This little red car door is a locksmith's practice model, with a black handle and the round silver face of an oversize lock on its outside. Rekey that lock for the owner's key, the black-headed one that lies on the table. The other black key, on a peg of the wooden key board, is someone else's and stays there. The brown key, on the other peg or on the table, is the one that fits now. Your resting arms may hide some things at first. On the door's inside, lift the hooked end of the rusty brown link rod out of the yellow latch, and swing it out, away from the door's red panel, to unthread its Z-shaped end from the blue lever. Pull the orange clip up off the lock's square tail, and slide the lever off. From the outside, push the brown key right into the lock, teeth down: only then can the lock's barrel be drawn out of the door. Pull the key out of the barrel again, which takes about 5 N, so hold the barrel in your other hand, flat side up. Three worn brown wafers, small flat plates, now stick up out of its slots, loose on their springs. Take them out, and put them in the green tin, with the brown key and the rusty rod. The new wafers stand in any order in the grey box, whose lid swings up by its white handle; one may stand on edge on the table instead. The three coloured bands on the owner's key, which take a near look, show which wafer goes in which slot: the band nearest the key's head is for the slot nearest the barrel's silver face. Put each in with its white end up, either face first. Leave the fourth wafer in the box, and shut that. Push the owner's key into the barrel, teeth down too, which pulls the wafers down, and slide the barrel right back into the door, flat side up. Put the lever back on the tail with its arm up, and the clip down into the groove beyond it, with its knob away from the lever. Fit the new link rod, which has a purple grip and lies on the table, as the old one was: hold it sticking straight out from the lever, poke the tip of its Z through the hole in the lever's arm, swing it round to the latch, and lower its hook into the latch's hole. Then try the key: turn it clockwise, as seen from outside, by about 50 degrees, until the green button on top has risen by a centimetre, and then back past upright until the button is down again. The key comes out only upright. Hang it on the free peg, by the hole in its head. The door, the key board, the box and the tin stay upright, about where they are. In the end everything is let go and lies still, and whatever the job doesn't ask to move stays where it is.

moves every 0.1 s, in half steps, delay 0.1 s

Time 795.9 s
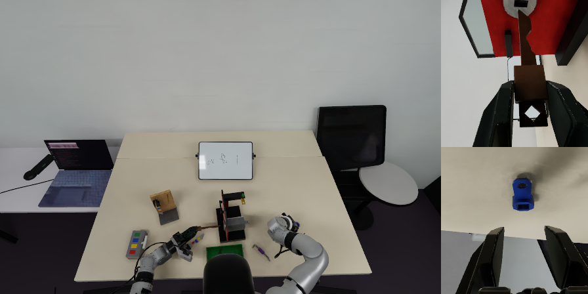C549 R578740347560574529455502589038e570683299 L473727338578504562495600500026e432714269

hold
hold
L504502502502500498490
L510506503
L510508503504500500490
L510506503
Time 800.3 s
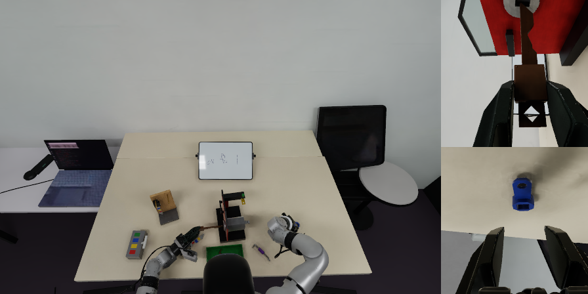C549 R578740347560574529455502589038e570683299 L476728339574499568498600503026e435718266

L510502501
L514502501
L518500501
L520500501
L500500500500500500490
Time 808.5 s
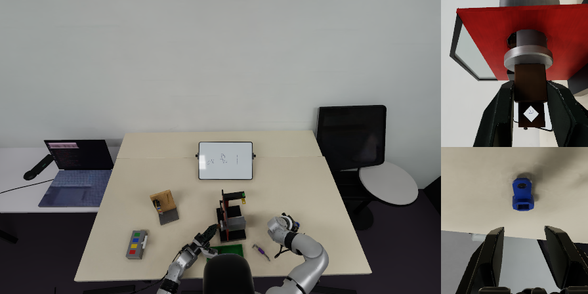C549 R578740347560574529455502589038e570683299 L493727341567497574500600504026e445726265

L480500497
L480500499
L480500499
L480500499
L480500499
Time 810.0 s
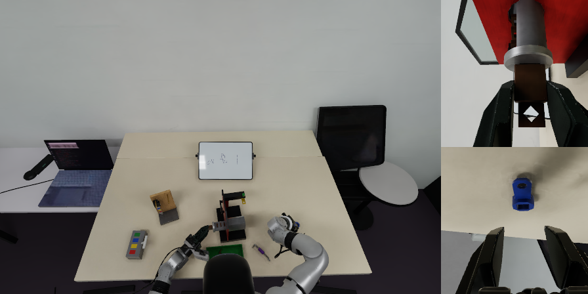C549 R578740347560574529455502589038e570683299 L484727339567497574500600504026e440723263

L494500500
L494500500
L494500502
L496500502
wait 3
R485496487496504526500 L478498499
R470490474495508552500 L458498495
R448484462491512578506 L444500492
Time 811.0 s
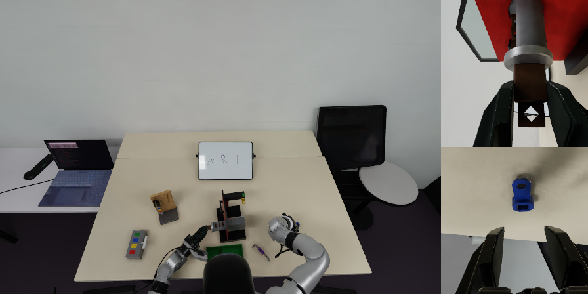C549 R578740346556579527456500590038e571682298 L482727339567497574500600504026e439722263

R429484459490510590506 L444500492
R417480458490510596507 L448498493
R411478458491508598500 L450496493
R407476458491510600505 L451494487502506498490
R407474460491512600500 L451492481502514498490
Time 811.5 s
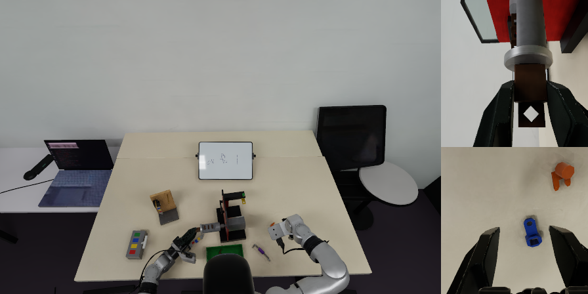C549 R566736336500599517473484595047e578676286 L471727337568498574500600504026e434718262

R402468461491512600506 L480488473502522498490
R400464461493512600500 L508484468502526498490
R398462461493514600500 L534486468502524500490
R398462461493514600500 L544488473502520502490
R396460463491516600500 L552488477502518500490
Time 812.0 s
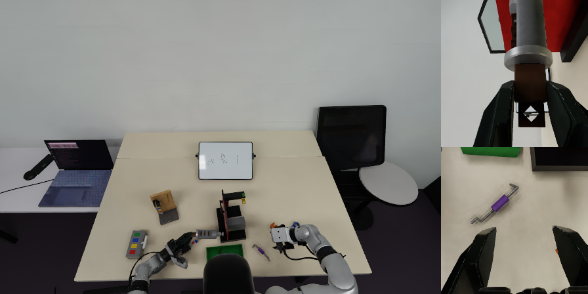C549 R547731326437577513496480598053e581676279 L470725331578496563501600505026e431713263

R394456463491518600500 L551492479502516500490
R392456463491516598500 L557490480502514498490
R396458463492516594500 L561490480502514500490
R416462472493514578500 L568490478500516500490
R435468478494514562500e498560506 L568490478500516500490
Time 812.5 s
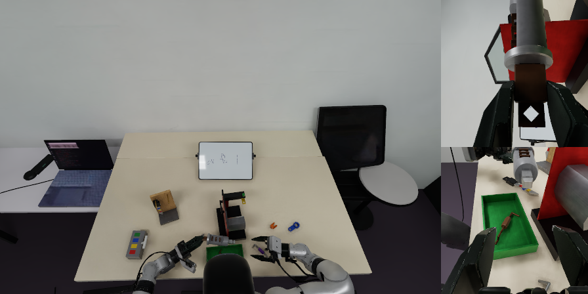C549 R525725318404522517516492598053e581683280 L481723327585496553500600506026e432715262

R465478490498510536500e500540496 L547492485500510498490
R484482499501506518500 L524494494
R494482506506502506500 L506498500
R498492500 L504498500
R498496498 L504498500
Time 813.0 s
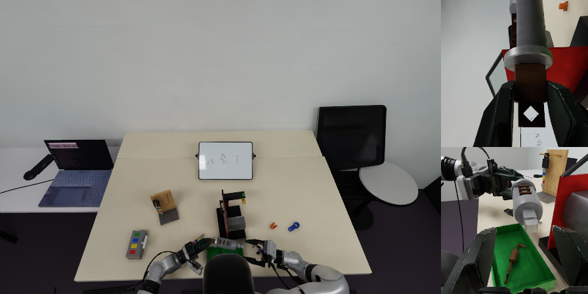C549 R519722316403503523523497597053e581690281 L488723325587497548501600506026e433717263

R498496496 L504498500
hold
hold
hold
hold
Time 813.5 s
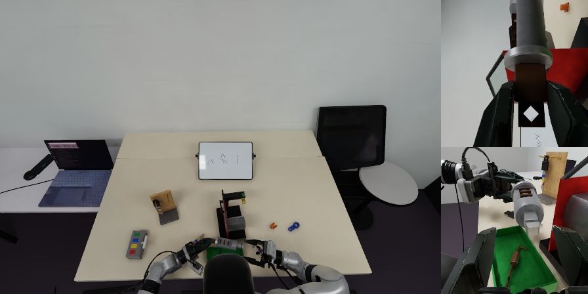C549 R518722316403501523523498597053e581690281 L489722325588496548501600506026e434717263

hold
R483500511502496500500
R466502522504494502500
R454504525502494500500
R454504521
R457504515
R453502509
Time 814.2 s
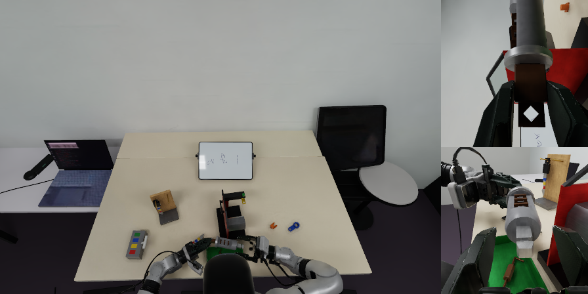C549 R511722320402500521521497598053e579693285 L489722325588496548501600506026e434717263

R459500507502498500493
R463498508502498500493
R478498505502498500495
R486498501
R490492499502498502460 L502500496
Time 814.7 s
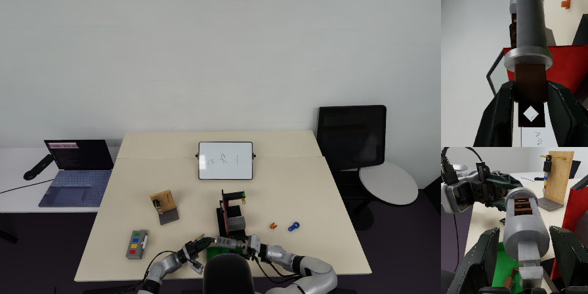C549 R505723321402501521521497598047e577695288 L488722325587496549501600506026e434717263

R490492499502498502460 L502500496
R490492497502496502465 L502500496
R490492497502496502465 L502500496
R490492497502496502465 L502500496
R492492499 L502500496
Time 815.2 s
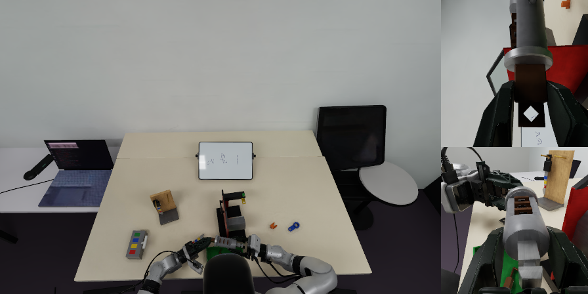C549 R505723321402502521521497598036e577695288 L488722325587496549502600506026e433717263

R492492497 L502500496
R492490499 L502500496
R492492499 L502500496
R492492499 L502500496
R492492499 L502502496
R492494497 L502502496
R492492497 L502502496
R492492497 L492502497
R492492497 L482502499
R494492500 L474500502
R496492500 L467500508
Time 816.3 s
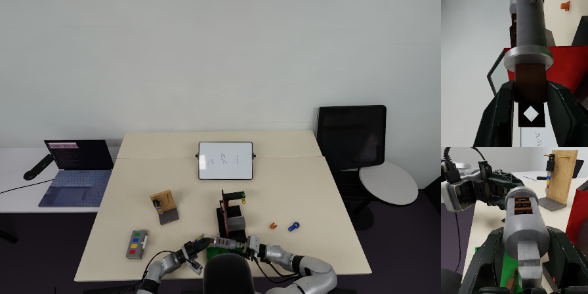C549 R504723320402502520519497598036e577695288 L487722325588495547502600506026e433716263

R500496502 L457502513
R502498502 L449502517
R502498504 L437502520502494504490
R504500504 L428504521502494504490
L424504521500494504490
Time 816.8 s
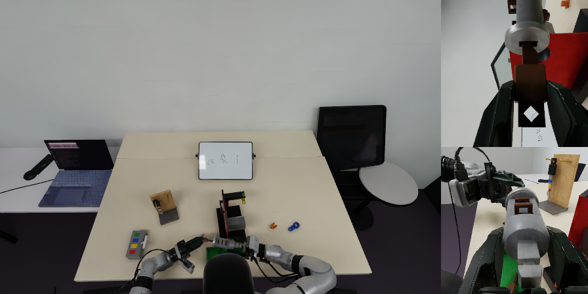C549 R503722320402500518518496598036e577696289 L480721325589494545503600506026e430713266

R504504504 L418506523500492504490
L429506519500494504490
L433506518500494502490
L453506511498494502490
L472508506498494504490
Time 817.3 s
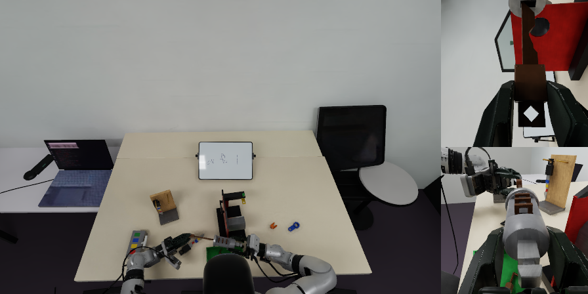C549 R504722321402500520520496598036e577695289 L467721329588493546504600507026e428709270

L486510503498496506490
L488508505500496506490
L488508505500496506490
L488504505500496506490
L492504505
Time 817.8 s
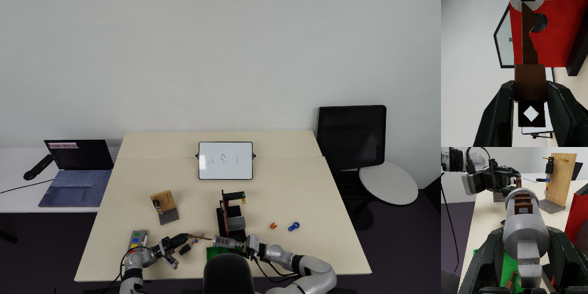C549 R504722321402501520520496598036e577695289 L465722329588495547503600506026e428708271

L494502504
hold
hold
hold
hold
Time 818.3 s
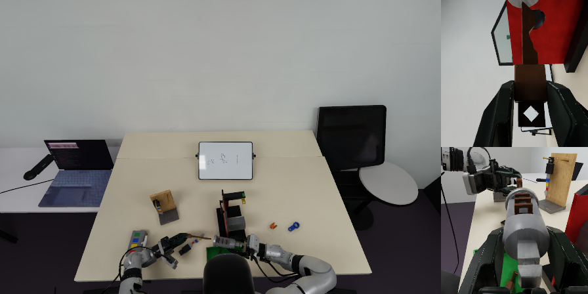C549 R503722321402501520520496598036e577695288 L464722329588496548501600506026e428707270

R510500499496506498490 L516518467487502511490
R522500499490510495490 L531534434474504522490
R530500500486512493490 L548538417454502531490
R530502500487514491490 L555532428444500534490
R518504499490508493490 L555524460428488527490
R508502499494504498490 L551520483419478519490
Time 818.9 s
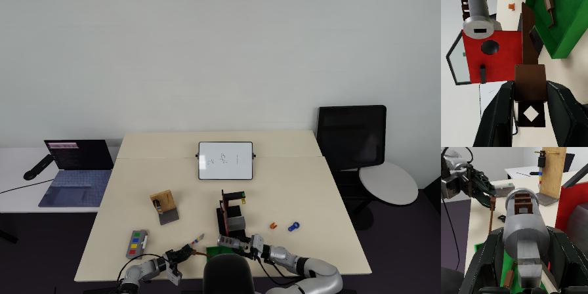C549 R508722321404506526526501596036e579692286 L470732316584531544478594476026e424702259

L550516503411466506490
L549516509408460500490
L554516508406458492490
L556518502405460488490
L563522488407462482490
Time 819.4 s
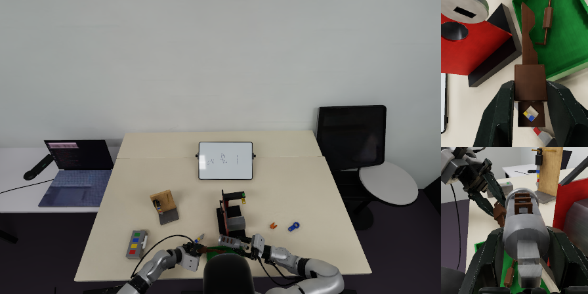C549 R509722321404506527528503596036e579691285 L480734319572559535488561422026e424699265

L563522482409466480490
L556520476423474481490
L548516475437480484490
L527512480462488491490
L515506489484496497490
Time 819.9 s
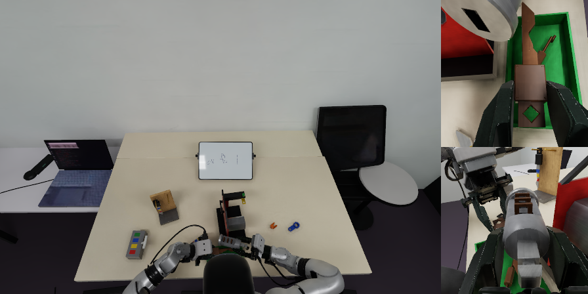C549 R509722321404507527528503596036e579691285 L492737317575564517513511401026e429706275

L504502496
L506496496
L506496498
L506496498
L506496498
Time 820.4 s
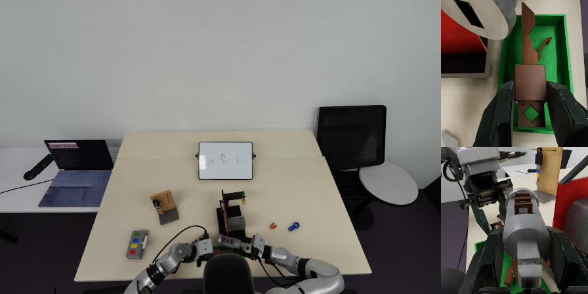C549 R509722321404507527528503596036e579691285 L493738316575564515514507401026e429707276

L504496498
hold
hold
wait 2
L500522498500498498490
L500546494
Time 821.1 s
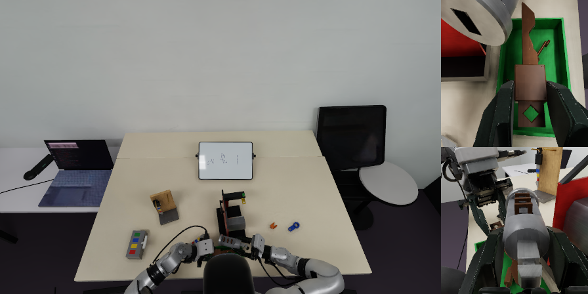C549 R509722321404507527528503596036e579691285 L493737316576563515514507401026e430708276

L500562496
L498560498
L498540498498500502514
L496522498498500502508
L498510498498500502506
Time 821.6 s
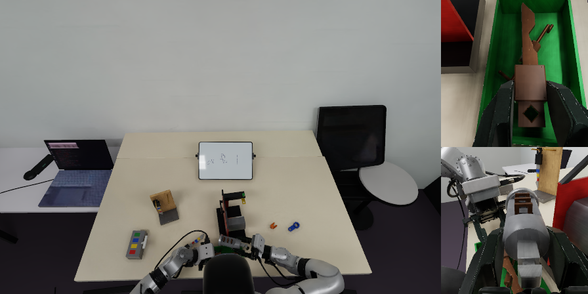C549 R509722321404507528528503596036e579691285 L494746315577562515514507401030e431711274

L498508498
L498506496
L498506498
L498504498
L498504498
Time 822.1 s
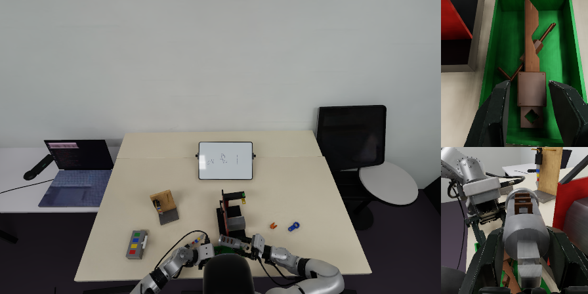C549 R509722321404507528528503596036e579691285 L494747315576563515514507401034e431711274

hold
hold
L498470500
L498438500
L482400501502508502500
L466384500502516504500
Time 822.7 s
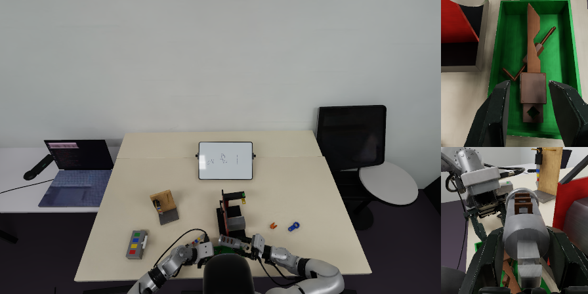C549 R509722321404507528528503596036e579691285 L492741316575564515514507401034e430708275

L464376506503526512500
L473372512503532516500
L497392520501532522495
L512418527496526528495
L534456528490520535500
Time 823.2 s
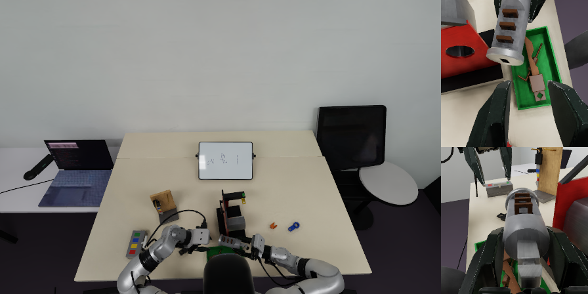C549 R509722321404507528528503596036e579691285 L489715318569573502490513401031e429692286

L542480529489516539500
L549502523487510543500
L549512519489508543500
L529512514492502530500
L507508513497496514500e523474510
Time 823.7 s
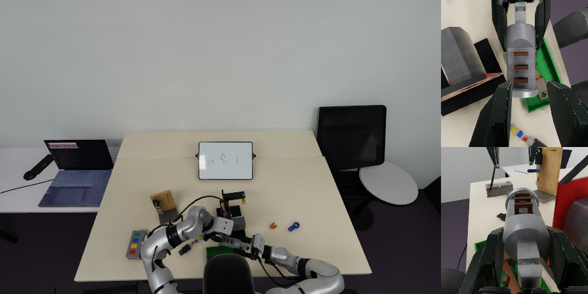C549 R509722321404507528528503596036e579691285 L500710322545589488472501404030e445680303

L495500512500494504500e500484498
L500494506
L502494506
L504492504
L504492504
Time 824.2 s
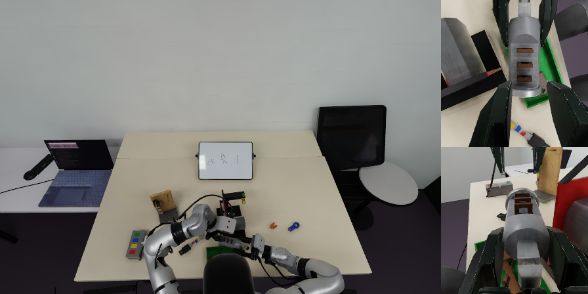C549 R509722321404507528528503596036e579691285 L500712323540591487474498404030e448678305

L504494502
L502496502
hold
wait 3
L502514500
L504526500500500498500
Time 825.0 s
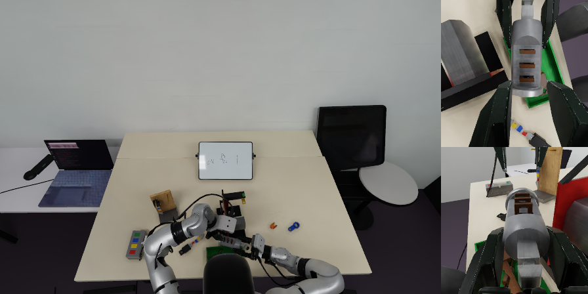C549 R509722321404507528528503596036e579691285 L500711323541590488474499403030e448678305

L502534498
L502532498
L502526496
L500526496e496500498
L498520498e496496498
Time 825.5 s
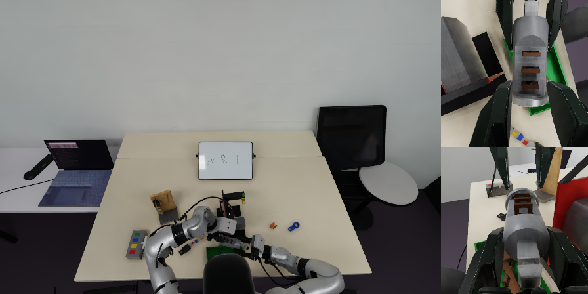C549 R509722321404507528528503596036e579691285 L501716324543590489475500403030e448681305

L498512494
L498506496498502500471
L498504498498502500471
L498504500500502500484
L498504498500500502486
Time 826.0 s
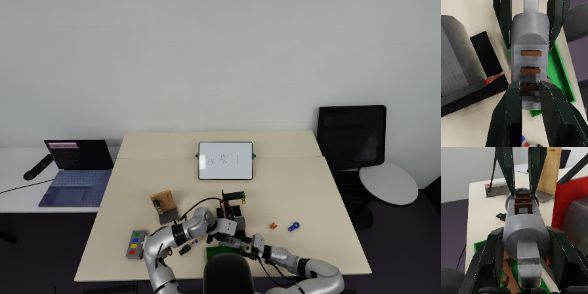C549 R509722321404507528528503596036e579691285 L501718323543590489474500403015e447681304

L498504498500500502486
L496504498498500502486
L496494500
L498486500
L498478502
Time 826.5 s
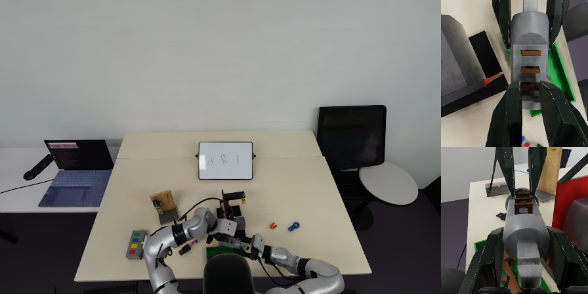C549 R509722321404507528528503596036e579691285 L501718323542590488473500404015e447680304

L498474504
L498466502
L496460502
L498470502
L500486502e496482496
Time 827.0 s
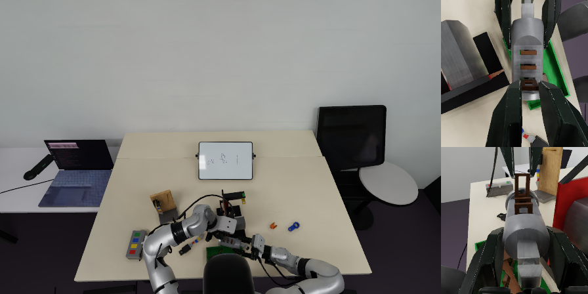C549 R509722321404507527528503596036e579691285 L501712323541590488473499404015e448677304

L502494502e498488496
hold
hold
hold
hold
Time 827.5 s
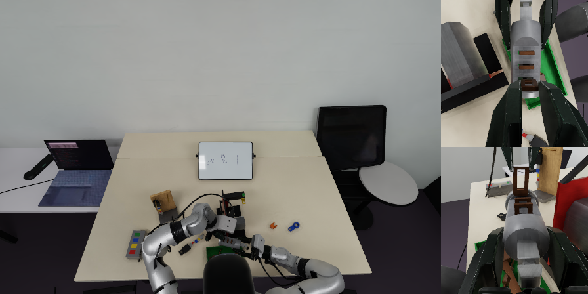C549 R509722321404507527528503596036e579691285 L501711323542590487473499404015e447675304

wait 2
L498484500502502498490
L496472498504506498490
L493470489508518499490
L493476480510528499490
L492488473514536499490
L492492471516540499490e481482483
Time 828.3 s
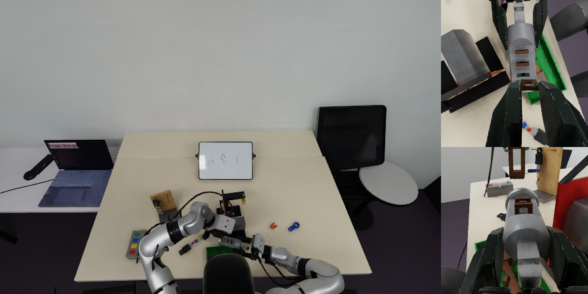C549 R509722321404507527528503596036e579691285 L499706322542590487464504407015e446672302

L490500473518540499490e479484481
L488508469514540501490
L483528459518556501490
L475540454524568500490
L469566452532582500490
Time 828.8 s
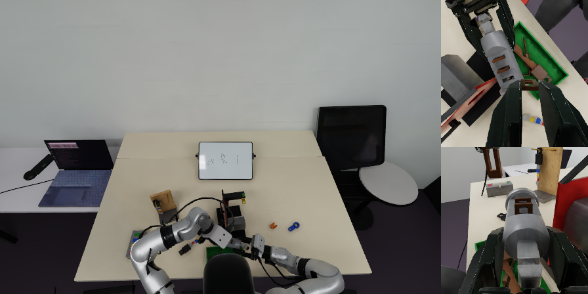C549 R509722321404507527528503596036e579691285 L496707315538591487436516425015e441671298

L469580452536590498490
L474584464534584498490
L478580472530574500490
L487566485522556499490
L489554491516542501490
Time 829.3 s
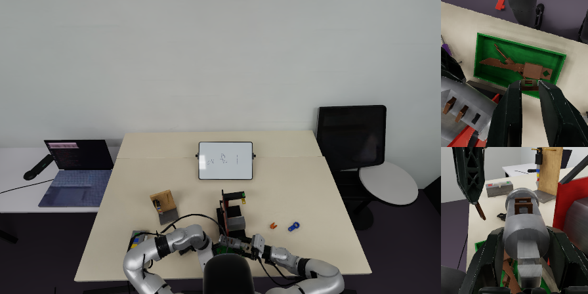C549 R509722321404507527528503596036e579691285 L490723308532594489407529475015e434680295

L492546493512534501490e502514502
L492546497510530501490
L494548496506522500490
L496546494502514500490
L498546494500508500490
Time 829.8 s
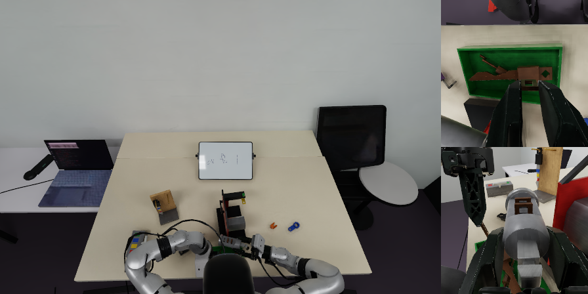C549 R509722321404507527528503596036e579691285 L489733308530595491405530500015e434684295

L498544494
L498544494
L498544494
L500532494498500502514
L500518494498500502510
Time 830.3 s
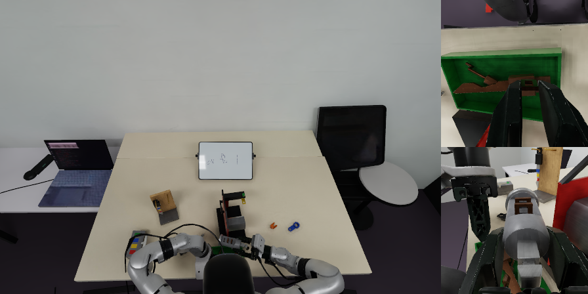C549 R509722321404507527528503596036e579691285 L489741309530595491405530502016e435688295

L501508492498500500507
L501506490
L501504490
L501504490
L501504492
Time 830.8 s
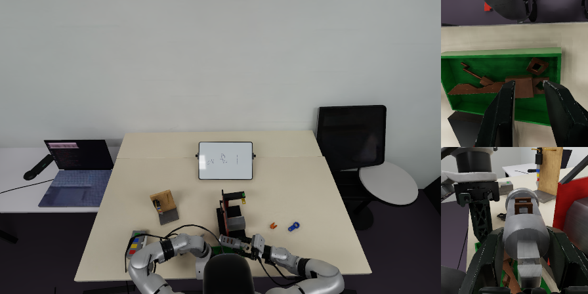C549 R509722321404507527528503596036e579691285 L489742309530595492405530502025e435689295

L500502494
hold
hold
hold
hold
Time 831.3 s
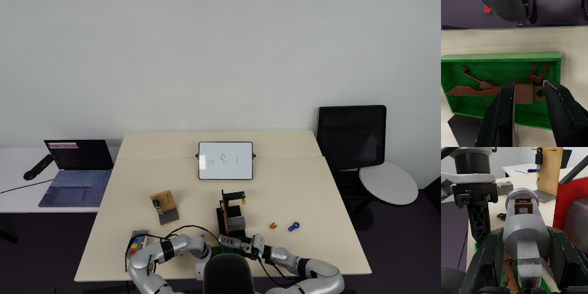C549 R509722321404507527528503596036e579691285 L489743308530595491405530502025e435689295

L500470500
L500440500
L510410507498486494500
L519400509497474488500
L529400520489458483500
L532404526485448483500
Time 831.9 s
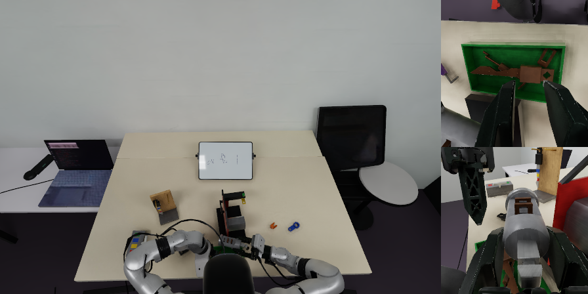C549 R509722321404507527528503596036e579691285 L490728309534594492406533493025e434682294

L536416534479440487500
L533428540475436490500
L531446540470436494500
L527456544468434496500
L527470542466430500500
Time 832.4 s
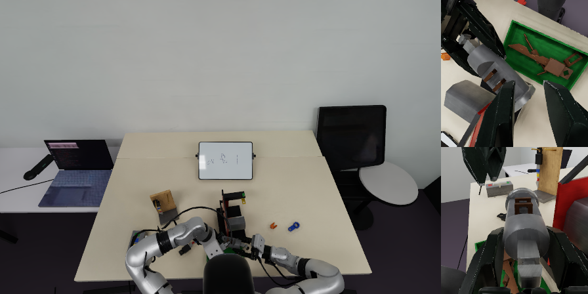C549 R509722321404507527528503596036e579691285 L497713315543590493421534450025e437676297

L525478540462426503500
L522490534459424507500
L518500529457424511500
L513504521463436512500
L509504515469446510500
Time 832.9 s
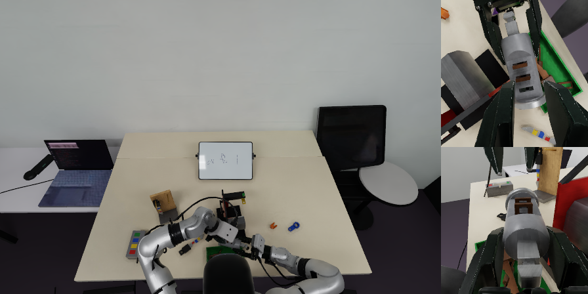C549 R509722321404507527528503596036e579691285 L503711321543590489456510411025e446672302

L503500510484468505500
L501496508494484502500
L499492510502494500500
L501492510
L501492510
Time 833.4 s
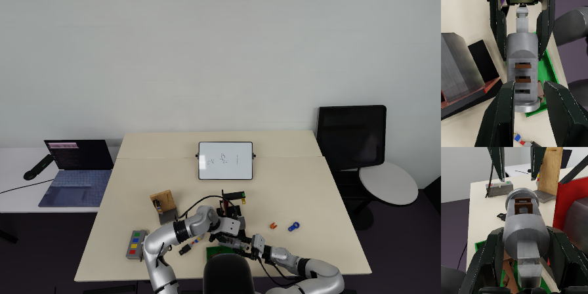C549 R509722321404507527528503596036e579691285 L504712321541590486473497404025e449672304

L503492508
L502494506
L502496504
L502496502
hold
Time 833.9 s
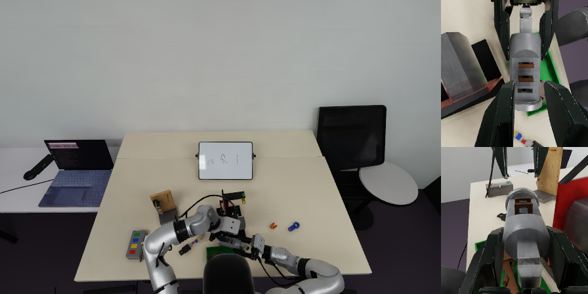C549 R509722321404507527528503596036e579691285 L504712322542590487474498404025e449672304

hold
hold
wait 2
L500512500
L500526500498500498500
L502532500
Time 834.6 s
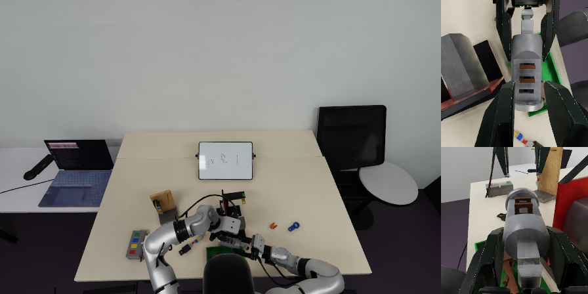C549 R509722321404507527528503596036e579691285 L504712322542590488474499403025e449672304

L502530498
L500526498
L498526498
L498518496
L498512496
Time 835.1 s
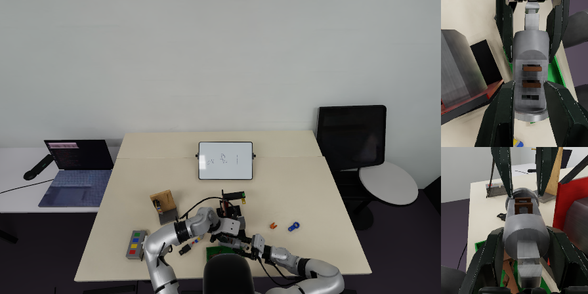C549 R509722321404507527528503596036e579691285 L504717323544589487475499403025e449675305

L498508496500502502476
L498508498498500502476
L498508498498500500485
L496508498498500502486
L496506498500502500486
